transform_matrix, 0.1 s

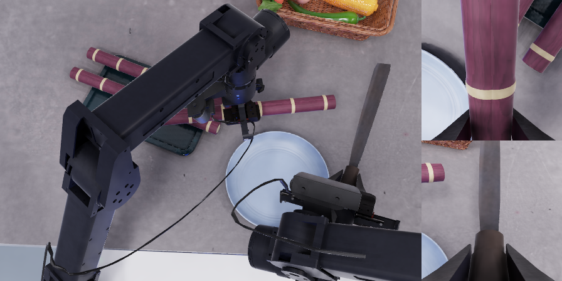R 192 -149 160, 78 -40 -48, -31 -92 25, 26. L 334 26 107, 0 -1 -100, 99 16 0, 28. Camera -13 11 852, 36 9 -93, 5 -100 -7
right matrix: 0.537 -0.314 0.783 0.192 0.044 -0.916 -0.398 -0.149 0.843 0.248 -0.478 0.160; gripper: 0.026
left matrix: -0.161 0.987 0.002 0.334 0.987 0.161 -0.012 0.026 -0.012 0.000 -1.000 0.107; gripper: 0.028

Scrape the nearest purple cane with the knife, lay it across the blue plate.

right matrix: 0.514 -0.271 0.814 0.197 0.073 -0.931 -0.356 -0.177 0.854 0.243 -0.459 0.167; gripper: 0.000
left matrix: -0.244 0.970 0.015 0.312 0.968 0.245 -0.049 0.013 -0.051 0.003 -0.999 0.099; gripper: 0.000
